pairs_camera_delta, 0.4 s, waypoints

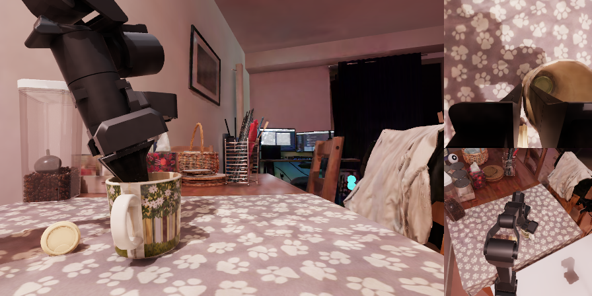R -102 56 311, 34 93 16, 52 -4 -86, 7. Camera 109, -2 -100 2

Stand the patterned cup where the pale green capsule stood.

position x=+0 y=+5 z=+1 rotation rx=+0.3 ry=+0.3 rz=+0.9 grip=-7
